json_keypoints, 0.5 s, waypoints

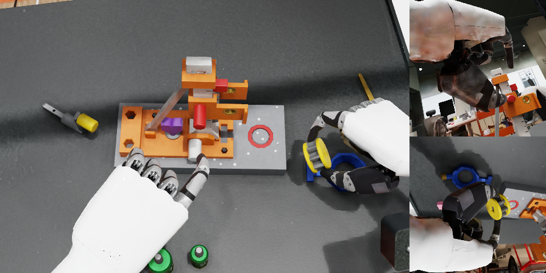R 335 -141 86, 17 56 -81, 89 26 37, 38, tips 11 77 184, 0 131 184, -11 82 116, -28 85 117, -46 87 119. L 300 29 182, 70 -49 -51, -14 61 -78, 48, tips 6 -70 186, -4 -136 182, -16 -83 118, -33 -83 117, -51 -87 118. Camera 94 36 769, 39 -5 -92, -14 -99 0
{"right": {"points": [314.9, -208.6, 183.2, 309.6, -148.3, 75.7, 361.0, -133.5, 96.8], "thumb": [10.8, 77.4, 184.3], "index": [-0.3, 130.7, 183.6], "middle": [-10.7, 82.4, 116.3], "ring": [-28.1, 84.8, 117.1], "little": [-46.0, 87.2, 119.0]}, "left": {"points": [215.6, 88.3, 243.8, 295.0, 49.9, 155.5, 304.9, 8.4, 209.0], "thumb": [5.8, -70.0, 186.4], "index": [-3.9, -136.2, 182.1], "middle": [-15.6, -83.2, 117.6], "ring": [-33.0, -83.3, 116.8], "little": [-50.8, -87.1, 118.0]}}

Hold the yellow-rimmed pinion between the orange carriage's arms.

{"right": {"points": [307.5, -198.8, 176.3, 314.6, -104.1, 102.2, 334.0, -104.0, 107.0], "thumb": [10.8, 77.3, 184.3]}, "left": {"points": [212.4, 85.5, 228.2, 287.0, 38.3, 138.7, 297.3, -2.8, 200.3], "thumb": [5.7, -71.2, 186.2]}}
